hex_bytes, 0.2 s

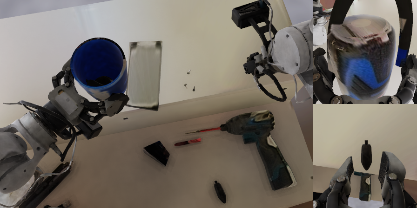R 223 772 384, -12 94 32, 93 0 36, 44. L -97 661 315, 73 -7 68, -68 0 73, 116. Camera 950, 0 94 35, 100 0 0

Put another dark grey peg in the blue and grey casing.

80380486B800800800A218008008008008008005C9
